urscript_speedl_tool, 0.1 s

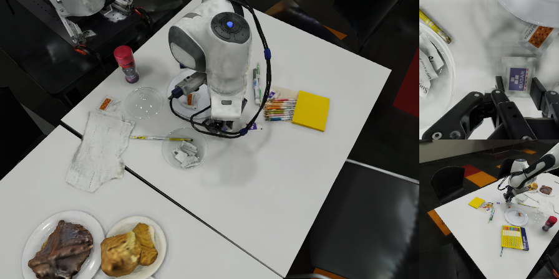R 41 683 389, 1 100 -3, 75 1 66, 36. Camera 716, 0 89 46, 100 0 0

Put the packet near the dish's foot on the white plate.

speedl(in_tool([0.006, 0.001, -0.001, -0.02, 0.02, 0.00]), a=5)
rq_move(195)
